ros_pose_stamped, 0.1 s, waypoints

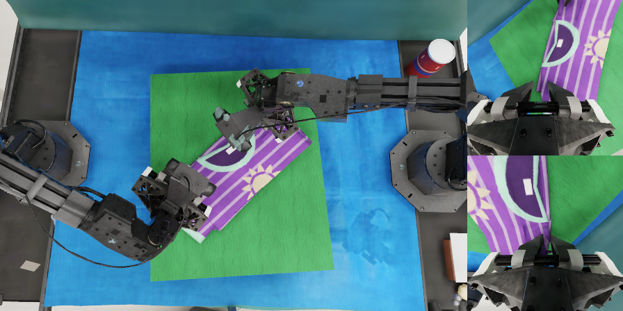R 106 -36 123, 17 13 -98, 77 60 22, 12. L -49 124 122, 63 -17 -76, -50 -83 -23, 28. Camera -157 33 816, 23 -2 -97, 2 -100 2
right_pose: {position: {x: 0.1056, y: -0.0357, z: 0.1233}, orientation: {x: 0.435, y: 0.894, z: 0.097, w: 0.049}}
right_gripper: {position: 0.0115}
left_pose: {position: {x: -0.0493, y: 0.1244, z: 0.1217}, orientation: {x: -0.891, y: 0.290, z: -0.349, w: 0.017}}
left_gripper: {position: 0.0280}

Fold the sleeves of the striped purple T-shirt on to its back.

right_pose: {position: {x: 0.1061, y: -0.0352, z: 0.1239}, orientation: {x: 0.435, y: 0.893, z: 0.100, w: 0.056}}
right_gripper: {position: 0.0000}
left_pose: {position: {x: -0.0515, y: 0.1212, z: 0.1289}, orientation: {x: -0.891, y: 0.288, z: -0.352, w: 0.012}}
left_gripper: {position: 0.0290}
